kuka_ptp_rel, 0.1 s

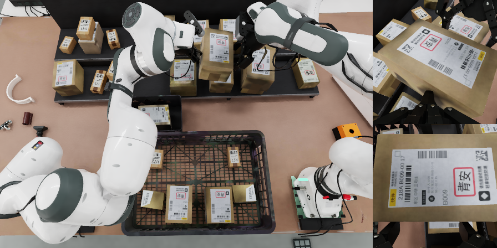R joints -44 -16 73 -125 47 127 -82, 451 -152 303, 2 44 -90, 100 -8 -1, 89. L joints 57 -63 -82 -113 -93 114 62, 457 -14 331, 27 -53 -80, -89 -45 0, 0. Camera -90 32 1040, 34 0 -94, -1 -100 -1

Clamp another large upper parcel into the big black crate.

R: PTP_REL {A1 3.80, A2 -2.16, A3 -1.99, A4 -1.72, A5 1.92, A6 -0.26, A7 0.44}
R: GRIP(89.4)
L: PTP_REL {A1 -3.19, A2 0.08, A3 1.84, A4 -2.38, A5 1.90, A6 -0.99, A7 0.27}
